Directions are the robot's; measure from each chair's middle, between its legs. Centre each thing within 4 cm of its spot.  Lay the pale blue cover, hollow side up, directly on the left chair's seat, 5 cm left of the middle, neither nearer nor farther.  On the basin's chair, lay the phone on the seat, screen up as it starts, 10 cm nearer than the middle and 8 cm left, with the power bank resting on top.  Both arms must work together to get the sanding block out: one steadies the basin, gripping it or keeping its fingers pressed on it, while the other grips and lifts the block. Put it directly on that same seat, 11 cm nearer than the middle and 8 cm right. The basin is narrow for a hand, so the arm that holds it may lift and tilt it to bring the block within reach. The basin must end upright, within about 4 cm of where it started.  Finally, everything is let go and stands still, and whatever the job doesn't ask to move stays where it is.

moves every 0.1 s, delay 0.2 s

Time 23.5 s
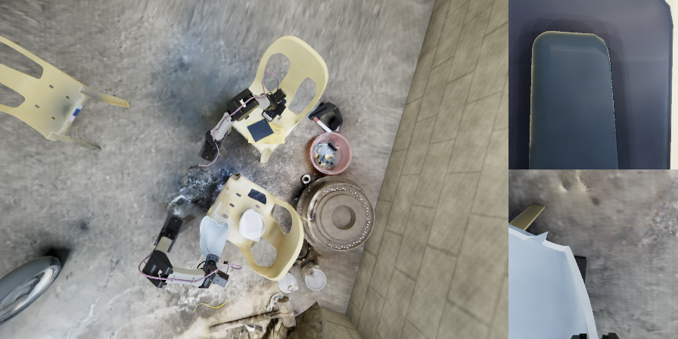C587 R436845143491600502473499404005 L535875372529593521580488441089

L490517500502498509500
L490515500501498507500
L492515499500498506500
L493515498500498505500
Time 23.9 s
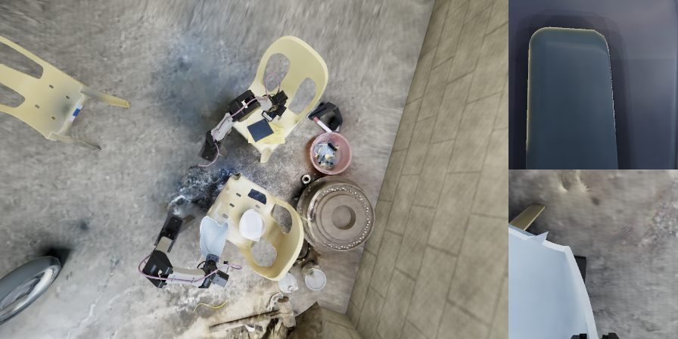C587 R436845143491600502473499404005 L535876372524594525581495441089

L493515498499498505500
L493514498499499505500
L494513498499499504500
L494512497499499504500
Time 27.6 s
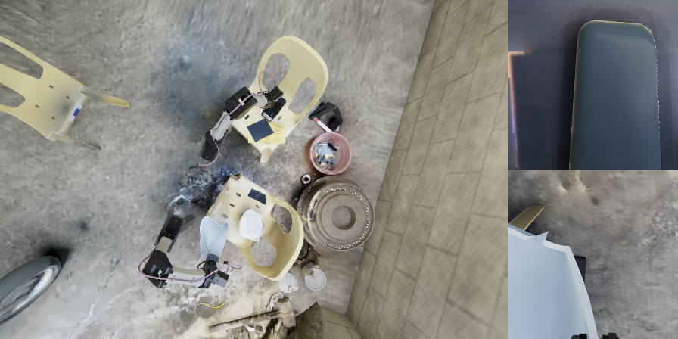C587 R436845143491600502473499404005 L531875374530594518580485442089

L503513497503498508500
L502513498503498508500
L501514499504498509500
L501514499505498509500
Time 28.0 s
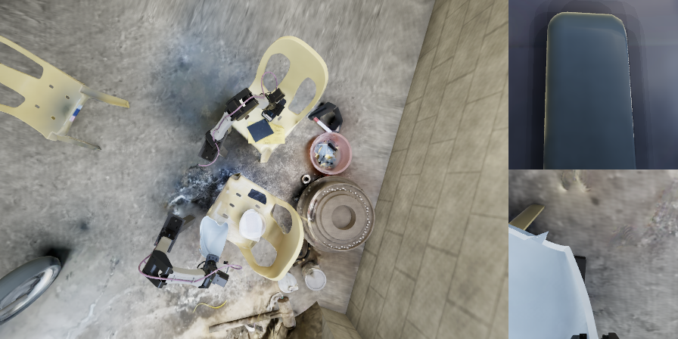C587 R436845143491600502473499404005 L533876372527594520580490440089

L499513500504498507500
L498512502502498505500
L498511502500498503500
L499511501499498502500
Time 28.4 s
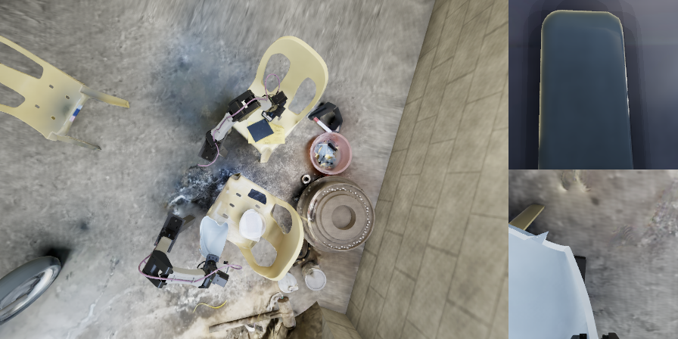C587 R436845143491600502473499404005 L533877372521595525580498440089

L499511501499498502500
L499511501499498502500
L499511501
L498510500
L498507499
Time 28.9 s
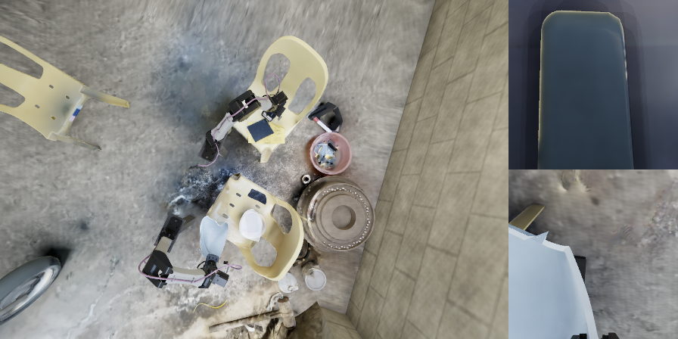C587 R436845143491600502473499404005 L533878372520595525580499440089

L500502500
hold
hold
hold
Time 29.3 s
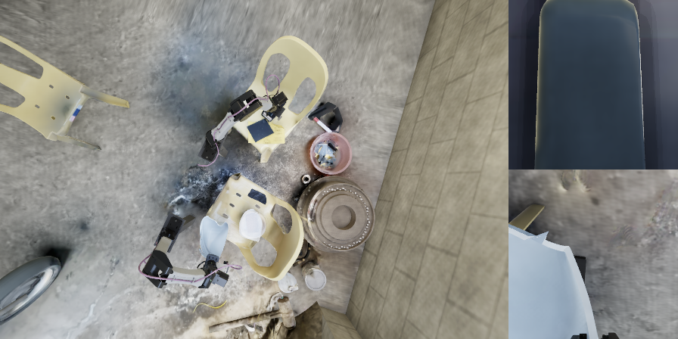C587 R436845143491600502473499404005 L532880372518595525581500441089

hold
hold
L500500500500500500460
L500500500500500500460
L500500500500500500460
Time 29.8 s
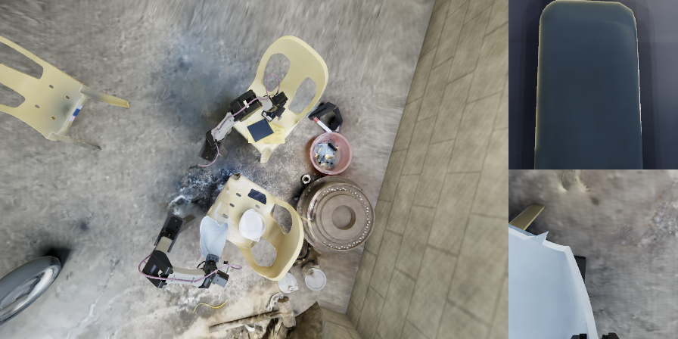C587 R436845143491600502473499404005 L532880372518595525581500442088

L500500500500500500460
L500500500500500500460
L500480500
L500461500
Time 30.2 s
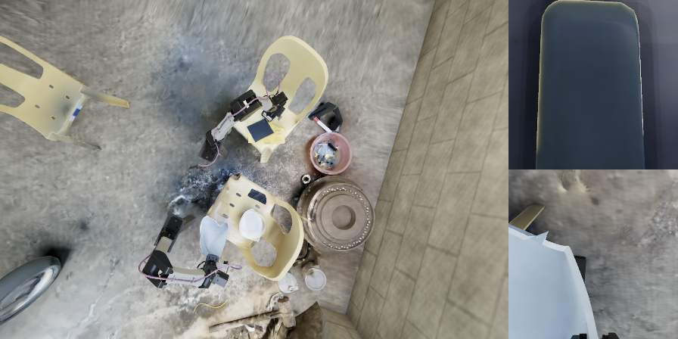C587 R436845143491600502473499404005 L532880372518595525581500442086

L500443497
L501426496
L504429490504509494490
L501442482504517493490
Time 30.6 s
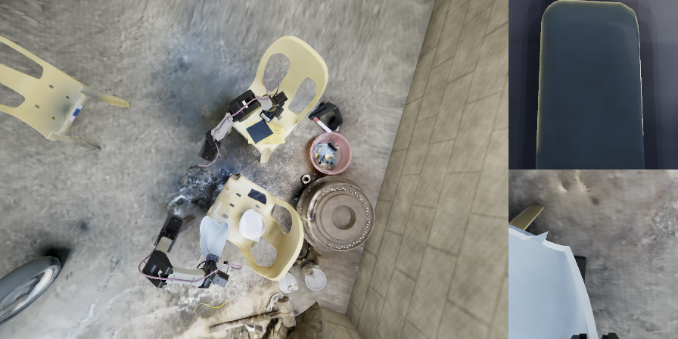C587 R436845143491600502473499404005 L529876369513597521581502441086

L493463471503523495490
L486480463502526498490
L487484462502528498490
L493479464503529495490
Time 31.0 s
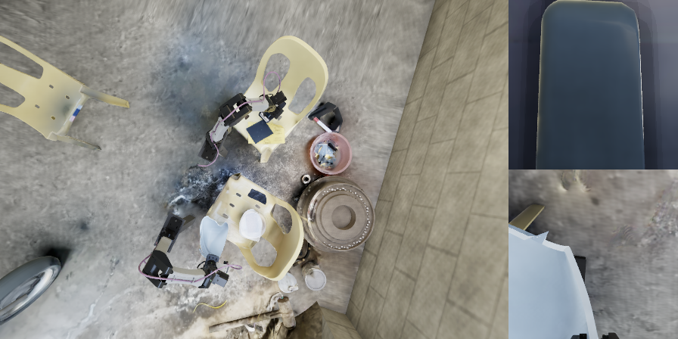C587 R436845143491600502473499404005 L527863362519596519572500431086

L498474467504529492490
L500474468505529490490
L499476466504529490490
L496480464503529491490
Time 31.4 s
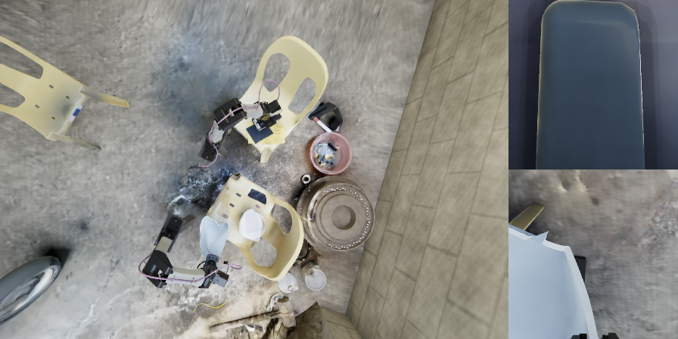C587 R436845143491600502473499404005 L519863348519597511552500414086

L495481463503529492490
L495481463502529492490
L496482462502529492490
L495483462501529492490
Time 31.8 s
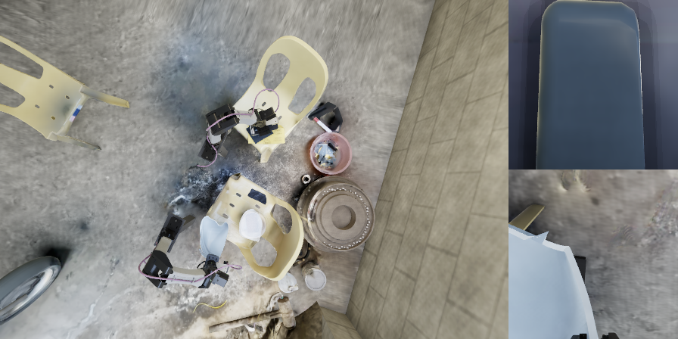C587 R436845143491600502473499404005 L514861335523597505526498404086

L492485461501529493490
L490486460500529493490
L489487459500528494490
L488488458500528494490
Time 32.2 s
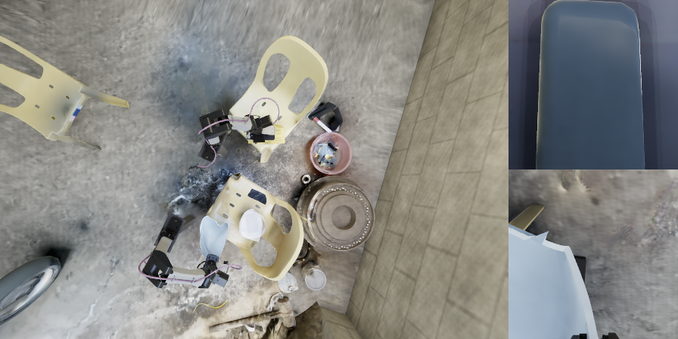C587 R436845143491600502473499404005 L510858322526597498498498400086

L488489457499528494490
L486490458499528495490
L486490458498527495490
L485491458498527496490
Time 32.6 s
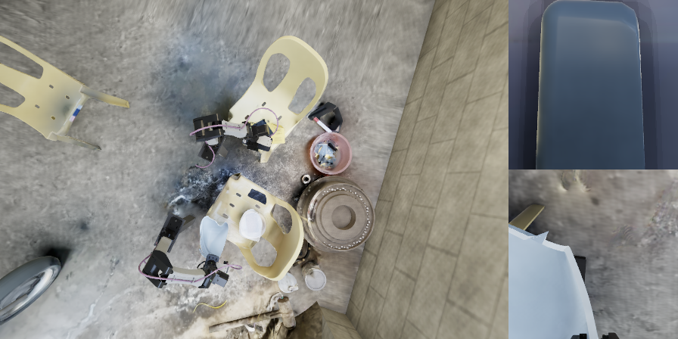C587 R436845143491600502473499404005 L504857308525596490471498404086

L484492457498525496490
L483493458498524497490
L483494458498523497490
L483494459498522498490
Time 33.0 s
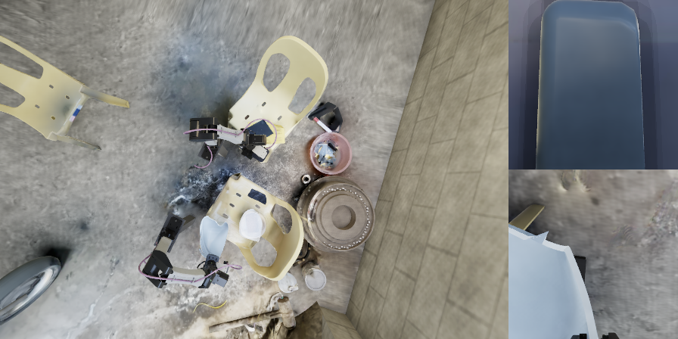C587 R436845143491600502473499404005 L498856295522596484446498416086

L483495459498521498490
L482496459498521498490
L482496460498520498490
L482497460498520498490
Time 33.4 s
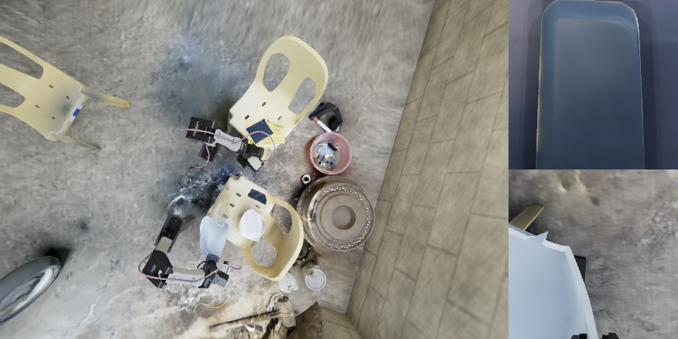C587 R436845143491600502473499404005 L492857282516597480427498432086

L482498461498519499490
L484498461498519500490
L487497459498518499490
L490494456497518498490
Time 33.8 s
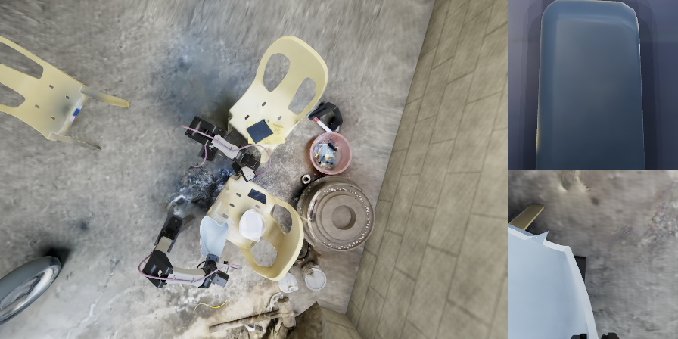C587 R436845143491600502473499404005 L483858270508597477412496452086

L490493454496518498490
L490495455496518498490
L489495455496519499490
L488495454496519499490
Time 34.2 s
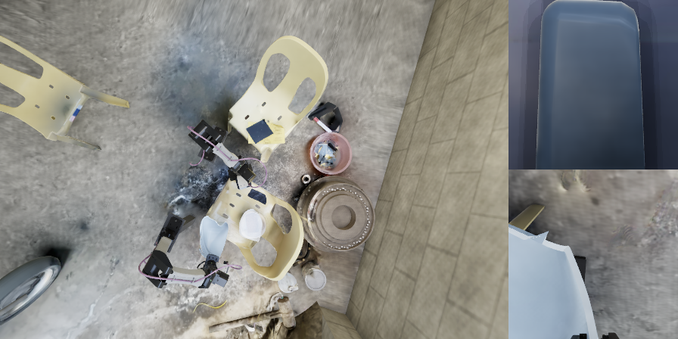C587 R436845143491600502473499404005 L477859258501597478404495473086

L487494454495520500490
L485494454495521500490
L485497455496523501490
L484500456496524502490
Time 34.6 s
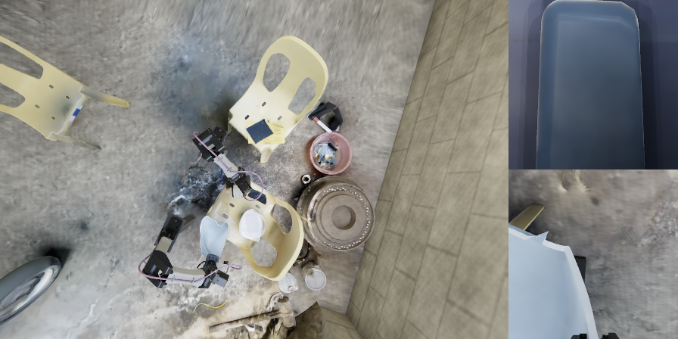C587 R436845143491600502473499404005 L472860245497598478400495493086

L489508460498519503490
L494514466499512503490
L497510477499507503490
L501511483499504502490
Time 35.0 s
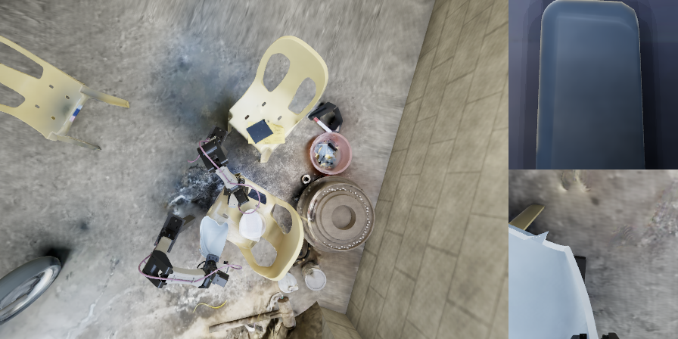C587 R436845143491600502473499404005 L468863233491598480401493513086

L503509484498502502490
L505510483497502502490
L504508484497502502490
L503502487496502501490
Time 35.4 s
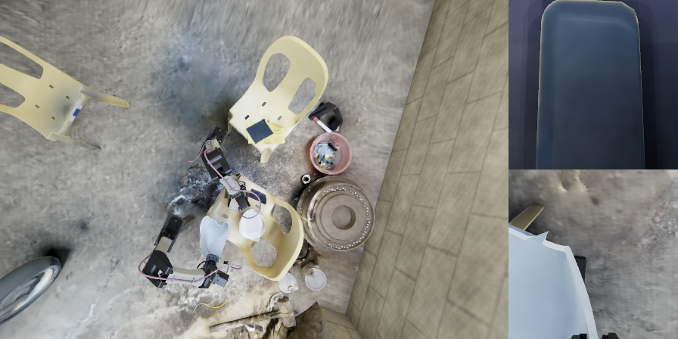C587 R436845143491600502473499404005 L468870229488598484402491515086

L502500489496502501490
L501500491495502501490
L501501491496502501490
L500502492496502501490
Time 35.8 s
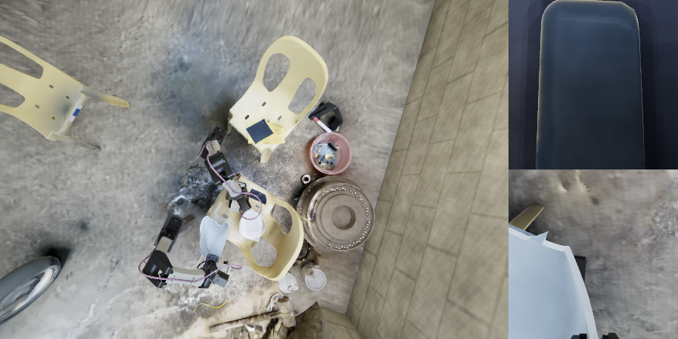C587 R436845143491600502473499404005 L469873228488598485402490516086

L500502493496501501490
L500503492496501501490
L500503493496501501490
L499503493496501501490
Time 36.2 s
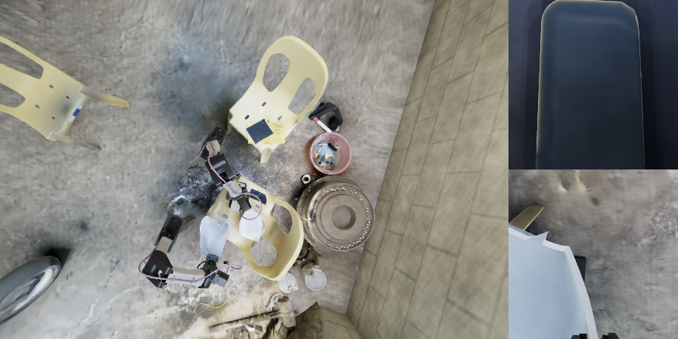C587 R436845143491600502473499404005 L469875228487598485402490516086

L500502493496501501490
L500502493496501501490
L499502493496501501490
L500502493496501501490
L500502493496501501490
L499502493496501501490
L500502493496501501490
L500502493496501501514
L499502494496501501500
L499502493496501501500
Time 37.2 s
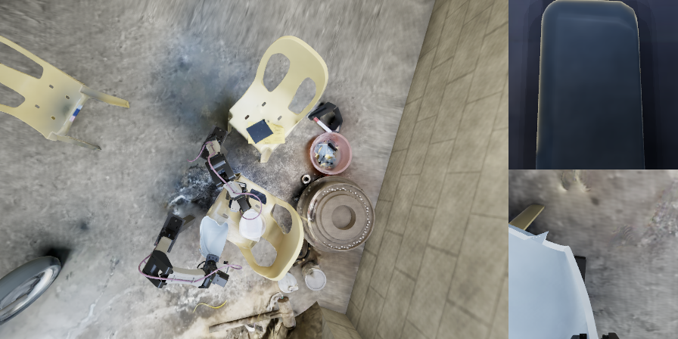C587 R436845143491600502473499404005 L469875227487598486402490516086

L500501496497501501500
hold
hold
L499495502
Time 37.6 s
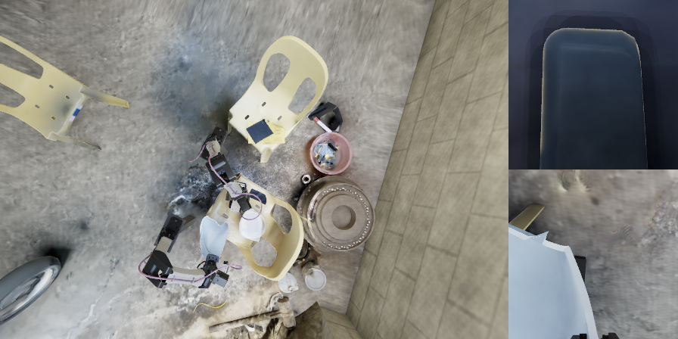C587 R436845143491600502473499404005 L469876225487597482402490517089

L499489502
L494470504502499500500
L489451505502498500500
L487437504503490501496
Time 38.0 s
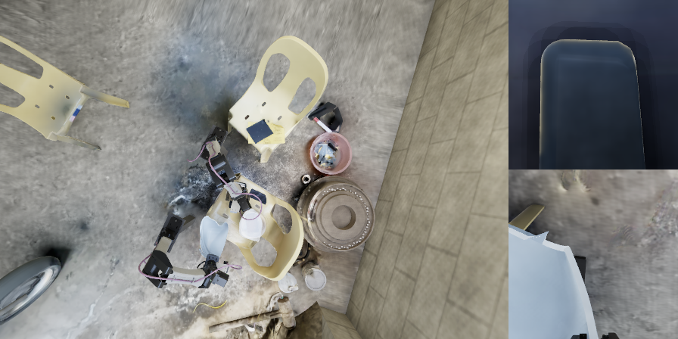C587 R436845143491600502473499404005 L469876225486597481402489518089

L484433505505483502500
L484439509509476504493
L485444513512473505495
L485445516513471504493
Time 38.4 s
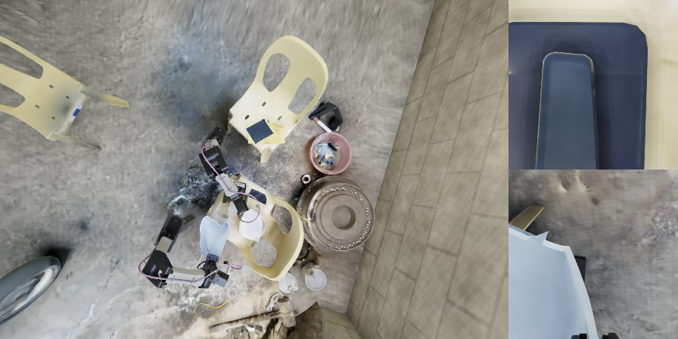C587 R436845143491600502473499404005 L466859222487597478401489511085

L486443517513470504495
L485444515513470503493
L486446512512469503495
L485454507513469503494
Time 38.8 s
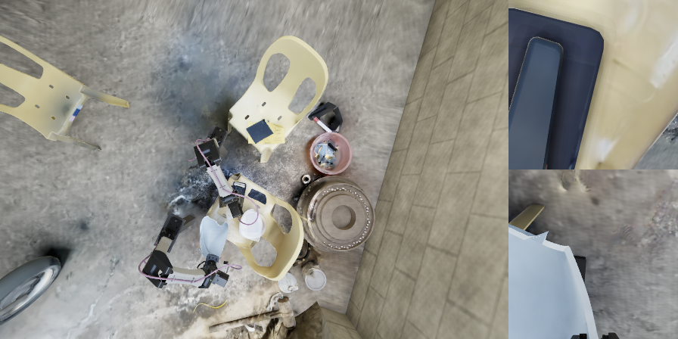C587 R436845143491600502473499404005 L461843221487597482402484487076

L484461503513469503500
L483470496513469503495
L483480490514469503500
L483493486515470503500
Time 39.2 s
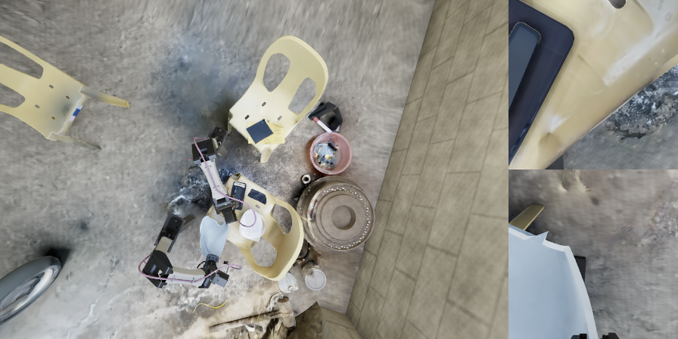C587 R436845143491600502473499404005 L456829217487598484409481462069

L484499483515470503500
L490499493512477501500
L492498494510479500495
L494497495510481499495
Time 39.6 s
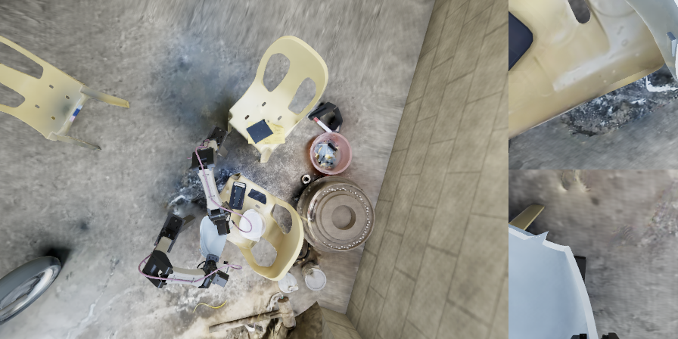C587 R436845143491600502473499404005 L450827207484598488422481440067

L494497490509482499500
L496499496508487499500
L497499502508488499500
L499498503508489498500
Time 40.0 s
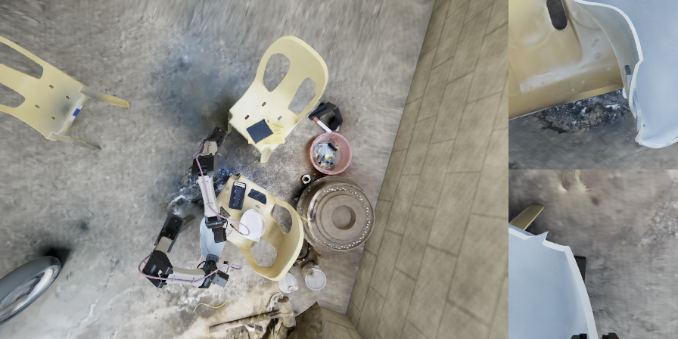C587 R436845143491600502473499404005 L447827200484598490433481428062

L498497500507490498500
L497498501507491498500
L498499504507492498500
L499498504507492498500
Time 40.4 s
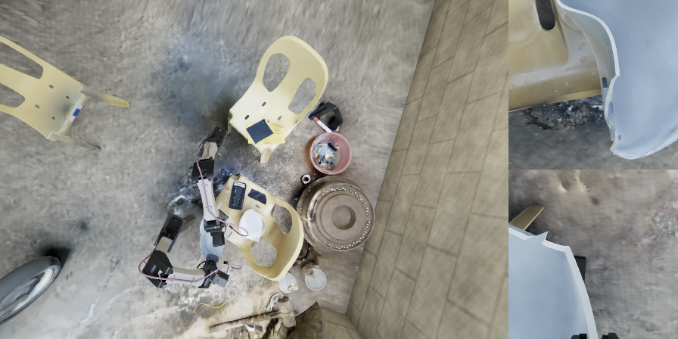C587 R436845143491600502473499404005 L446827197483598491439483422062

L499498503507493498500
L499498503507493498500
L500499507506495498500
L501499510506496498500
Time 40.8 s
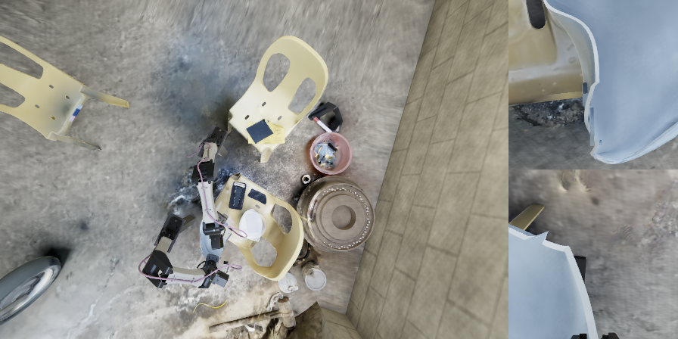C587 R436845143491600502473499404005 L445827194483598492444483419062

L503498512506497498500
L503498511505497497500
L503498511505498497500
L503498510505498497500
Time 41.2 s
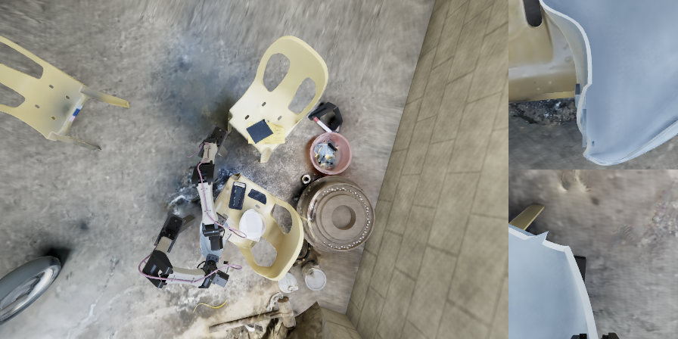C587 R436845143491600502473499404005 L444827194483598493446484418062

L503498509504498498500
L502498506503499498500
L502499503
hold
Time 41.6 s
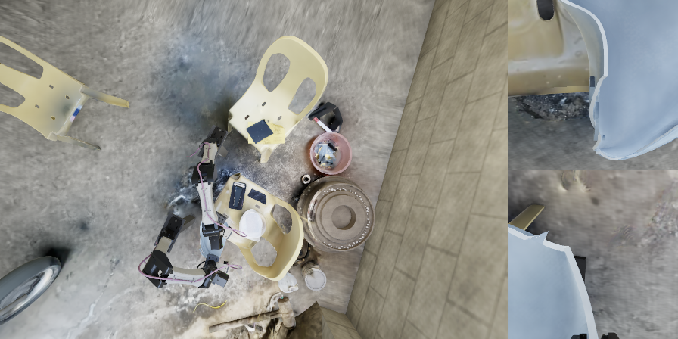C587 R436845143491600502473499404005 L445827196484599496447488416062

hold
hold
hold
L496513497
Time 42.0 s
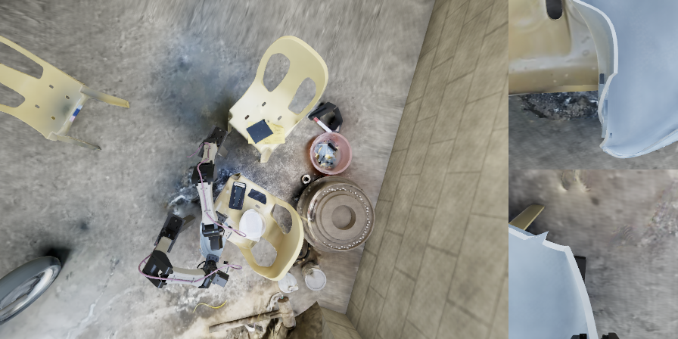C587 R436845143491600502473499404005 L445826196485599497447489416062

L492524495500502501500
L491534494
L491539495501502501500
L495529495
L496524494
L497521494
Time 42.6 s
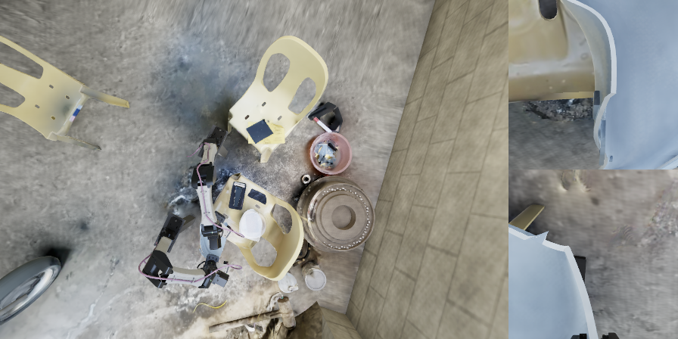C587 R436845143491600502473499404005 L442835196485599499445491417062

L497522496
L497518497
L497516498
L498514498
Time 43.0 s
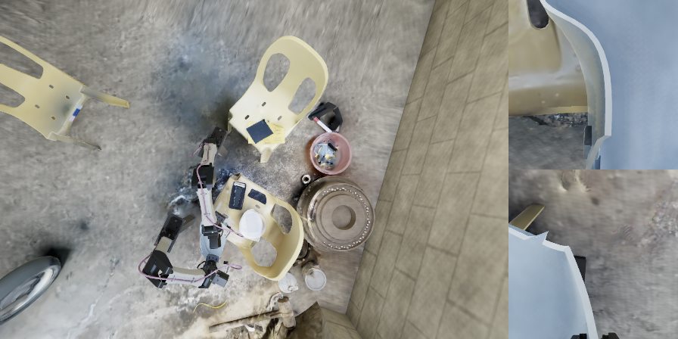C587 R436845143491600502473499404005 L442840195485599498445490417062

L498515499
L498516500
L497516500
L497516501
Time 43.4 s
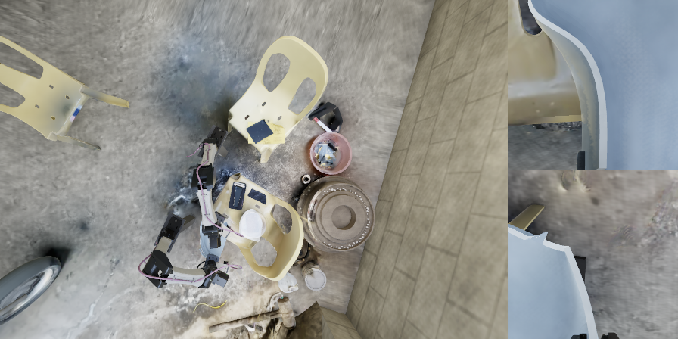C587 R436845143491600502473499404005 L441843194485599497445490417062

L497514500
L498511501
L499508501
L499507501500500501460
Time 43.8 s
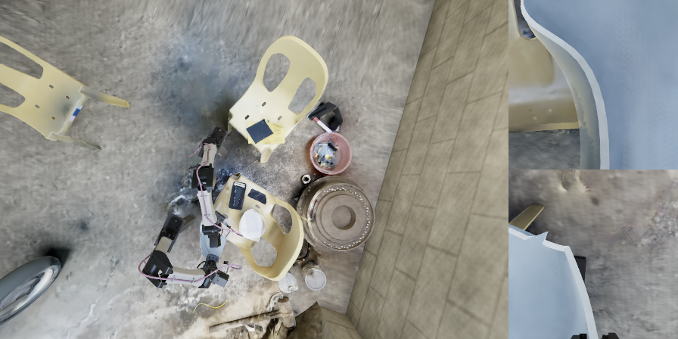C587 R436845143491600502473499404005 L441846194485599498445490417062

L499507502501500501460
L499507502501500501460
L499506502501500501477
L499504501500500501489
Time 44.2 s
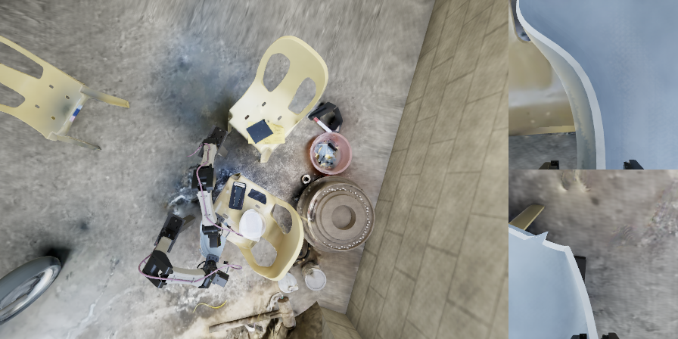C587 R436845143491600502473499404005 L441846194485599497445489417017

L500500500500498502495
L501499500500499502495
L501499501500499501495
hold
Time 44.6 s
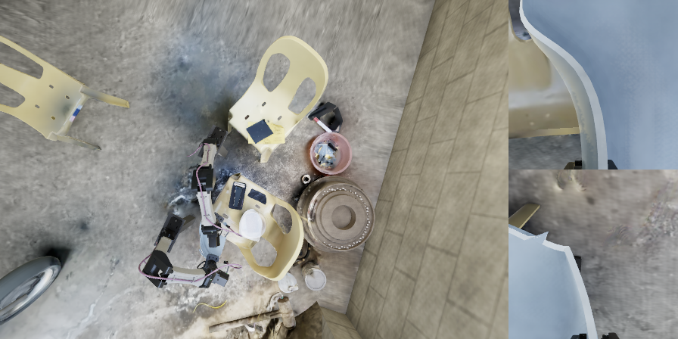C587 R436844143490600500474498403005 L440848194486599498444490418006

hold
hold
hold
hold
hold
R501500502 L500498501
L500498501
R501500502 L500498501
L500498501
L500498501
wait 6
R501500501500500500540
R501500501500500500540
R499500497498499501532 L501499498
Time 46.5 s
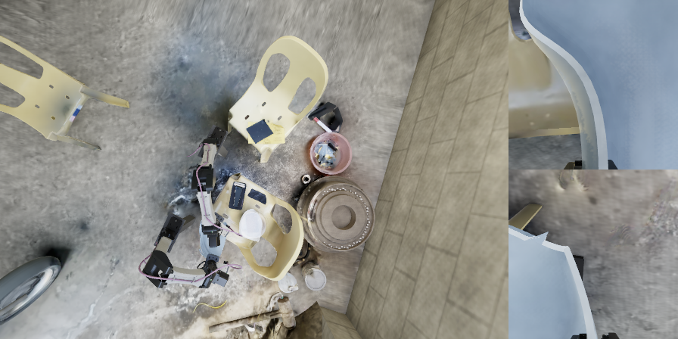C587 R436845144491600502473500404011 L440848195484599498445490417006

R496500492494498503507 L498498494497504498495
R496500490493498503500 L497498493496505497495
R496500490493499503500 L498498493496505497495
R496500490493499503500 L498498493497504498495
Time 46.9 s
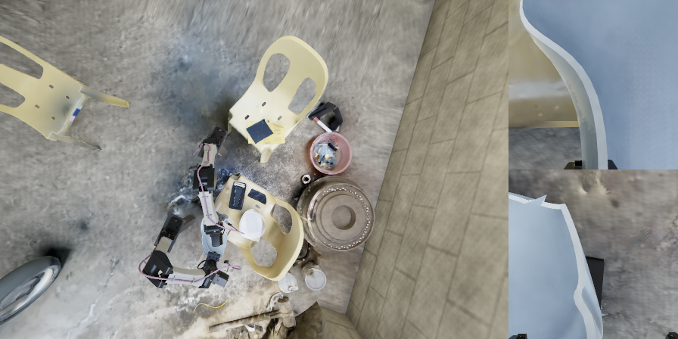C587 R437845146494599508472506404050 L441848196482598500449491415006

R497500492495499502500 L499498494497504498495
R499485494496500501500 L501498496498502498495
R501470496 L502498496
R503456497 L502498497
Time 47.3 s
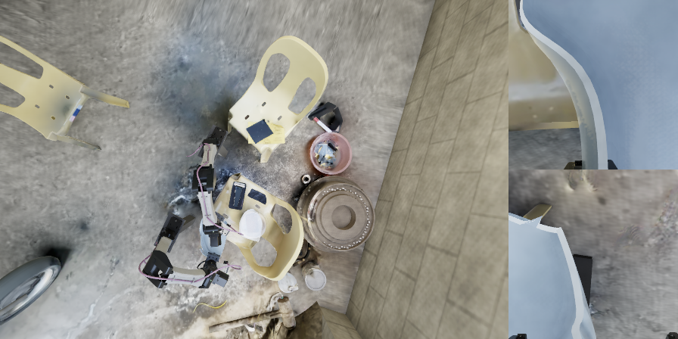C587 R436844144491600504473501404050 L440848195483599499446490416006

R501463499 L501498498
R501465508501503501500 L500498498
R501467515502506503500 L500498498
R502471516501507502500 L500498498
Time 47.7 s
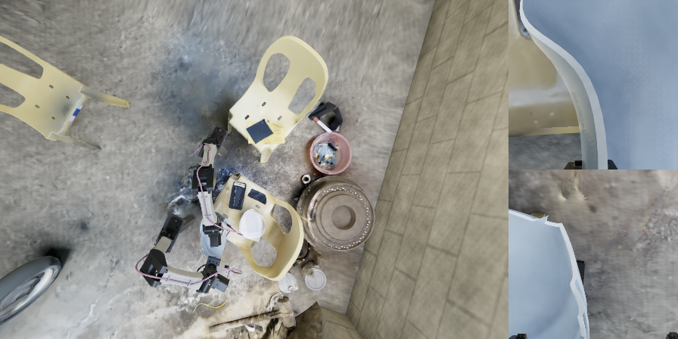C587 R438834142494600500473498404050 L441848195484599499445490417006

R509479524500513501500 L503493512
R512488532500520501500 L507489525
R519491537499525500500 L510485539
R524493538498528499500 L512481543
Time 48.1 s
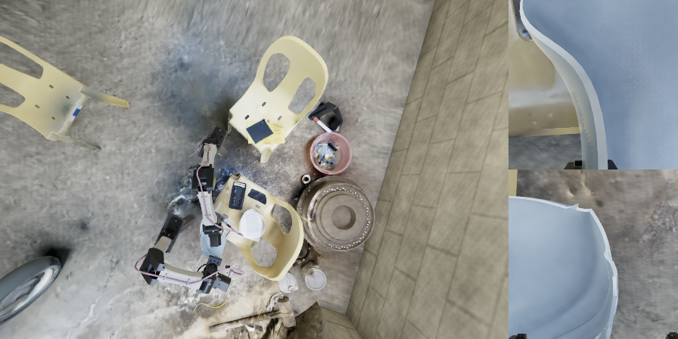C587 R441826146492600500467498406050 L441848196484599498445490417006

R525496536498530499500 L516481541
R526500535499532500500 L517485541
R526505534499532501500 L516489543
R526506534498532501500 L516492545
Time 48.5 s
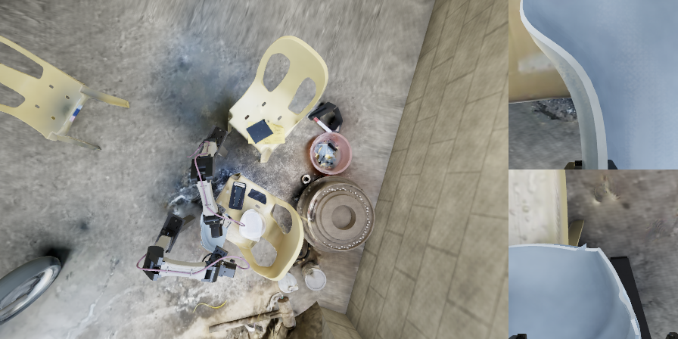C587 R449823159494600499448496414050 L443841209484599498445489417006

R526507534498532501500 L516494545
R527508533497532501500 L516495545501499501495
R527509532497531501500 L516498545501498500495
R526510532497531501500 L516500546
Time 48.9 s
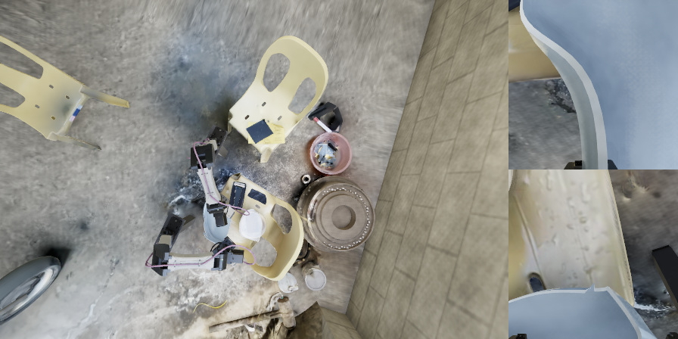C587 R459824171494600499428495431050 L448837222485599497445489417006

R525510532497531501500 L516502547502498500495
R525510531496531501500 L517503546502497500495
R525511531496531501505 L517504547503497500495
R524512531496530502505 L516505547503498501495
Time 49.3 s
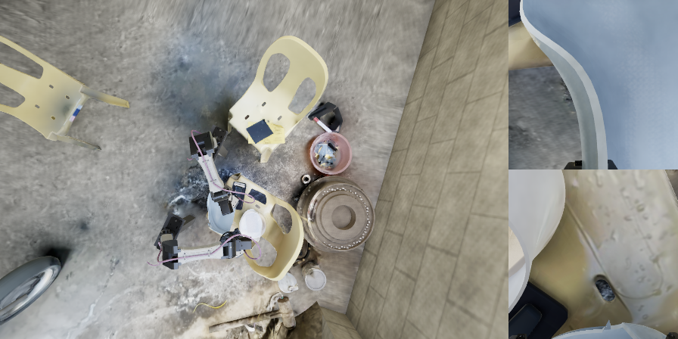C587 R469826182495600498413494451050 L454835235486599496448489415006

R513510520497523502500 L515506548503498501495
R503508508497516503500 L514506550504499501495
R495506499498510503500 L513506551504499502495
R496504497498506503500 L512505551504499502495
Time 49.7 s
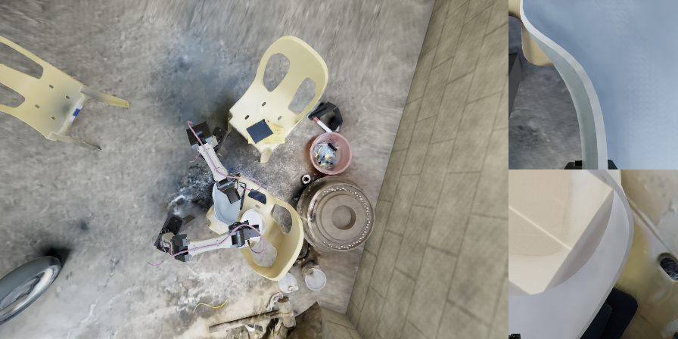C587 R478828192495600497404495472054 L461835248487599494452489413006

R498504498498504502500 L511506551504499502495
R498504498498503502500 L509506551505500503495
R499505498498502502500 L508507551505501503495
R499505498 L507507551505501504495
